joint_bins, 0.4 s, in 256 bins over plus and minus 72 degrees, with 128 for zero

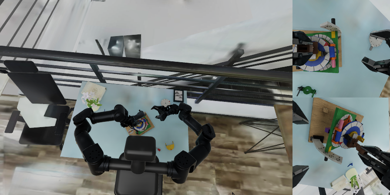R joints -49 -47 77 -81 2 -32 42, 418 -85 189, -3 75 -67, 66 51 55, 85. L joints -58 43 -76 -121 108 66 47, 319 56 214, 21 -29 -93, -83 -56 -1, 16. Camera 72 -22 1427, 37 1 -93, 8 -100 2

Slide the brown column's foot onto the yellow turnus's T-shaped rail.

128 128 128 128 128 128 128 207 129 127 127 126 131 126 132 0
